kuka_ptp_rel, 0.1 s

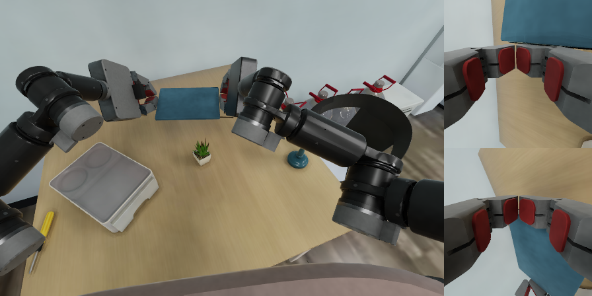R joints -44 116 -146 64 -14 -78 -19, 696 -88 190, 76 11 -64, -65 21 -73, 5. L joints -136 -98 138 -80 -2 75 36, 713 165 189, 72 -23 -65, -68 -9 -72, 6. Torso joints 17. Base. Head -7 52. Camera 77 -9 672, 61 -7 -79, -12 -99 0

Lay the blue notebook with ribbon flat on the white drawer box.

R: GRIP(5.4)
L: GRIP(6.1)
SET_base({forward -3.3, left 3.3, turn_left 0.27})
